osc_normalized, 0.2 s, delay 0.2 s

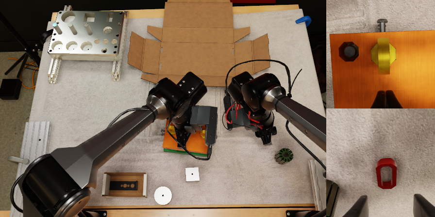R 270 -215 60, 3 -40 -92, 100 6 0, 39. L 251 3 89, -4 -25 -97, -99 14 1, 0. Camera 11 33 853, 37 6 -93, 0 -100 -7

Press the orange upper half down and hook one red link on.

[0.004, -0.016, -0.044, 0.000, 0.000, 0.000, 0.20, 0.000, 0.000, 0.000, 0.000, 0.000, 0.000, 1.00]
